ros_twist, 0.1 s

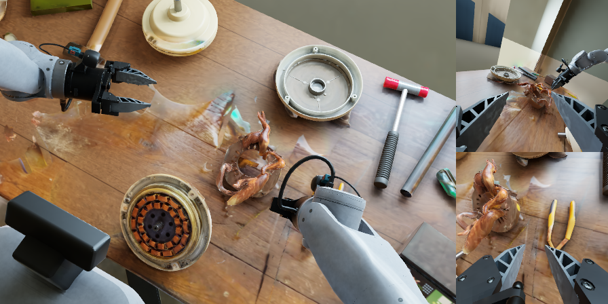R 376 -187 75, 30 24 -92, 24 -96 -17, 32. L 415 171 174, 39 -91 -16, -83 -42 37, 73. Camera 3 -233 1087, 38 21 -90, 48 -88 0

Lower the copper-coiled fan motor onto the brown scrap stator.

right_twist: {linear: {x: -0.152, y: 0.053, z: 0.016}, angular: {x: 0.89, y: -0.26, z: 0.32}}
right_gripper: {position: 0.033}
left_twist: {linear: {x: -0.186, y: 0.027, z: -0.069}, angular: {x: 0.03, y: 0.55, z: -0.14}}
left_gripper: {position: 0.058}
